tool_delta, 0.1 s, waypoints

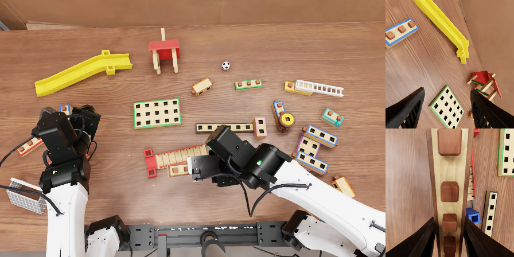R 53 742 156, -34 92 17, -11 -22 97, 31. L -299 692 283, -15 60 79, 44 -67 59, 58. Camera 872, -1 94 34, 100 1 0

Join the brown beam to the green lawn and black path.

R543546431467542487469 L480557446486471504505
